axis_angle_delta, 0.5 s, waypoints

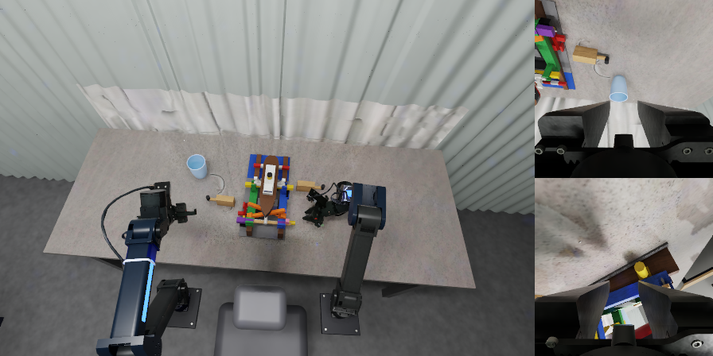R 349 -168 62, -2 74 -67, -85 33 40, 35. L 251 289 310, 56 8 -83, -14 99 0, 35. Camera -82 -27 1173, 47 2 -88, 4 -100 0

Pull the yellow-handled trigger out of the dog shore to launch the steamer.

right position: -2.3 4.3 -1.4; rotation: 0.18 -0.75 0.63 25.4; gripper: 3.6
left position: 0.2 -0.1 0.2; rotation: 0.16 -0.59 -0.79 1.0; gripper: 3.6
